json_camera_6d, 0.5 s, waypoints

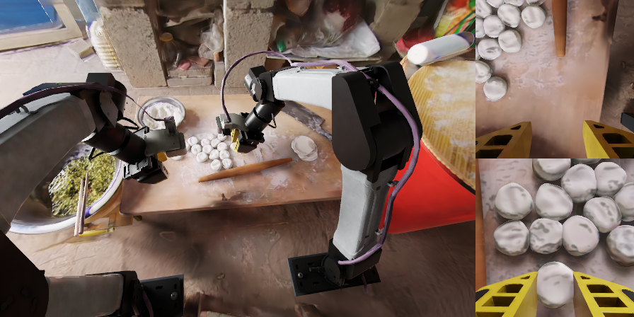R -4 -40 663, -51 56 65, -24 -82 52, 23. L -176 18 521, 35 38 86, 27 84 -48, 38. Camera 587, 6 -50 -86
{"right": {"position": [-0.004, -0.040, 0.663], "rotation": [-0.825, -0.113, -0.554, -0.236, -0.822, 0.518], "gripper": 0.023}, "left": {"position": [-0.176, 0.018, 0.521], "rotation": [0.899, -0.395, -0.190, 0.268, 0.838, -0.475], "gripper": 0.038}}

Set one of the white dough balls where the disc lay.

{"right": {"position": [0.000, -0.053, 0.650], "rotation": [-0.813, -0.096, -0.575, -0.237, -0.847, 0.476], "gripper": 0.022}, "left": {"position": [-0.176, 0.018, 0.521], "rotation": [0.899, -0.395, -0.191, 0.268, 0.839, -0.474], "gripper": 0.039}}
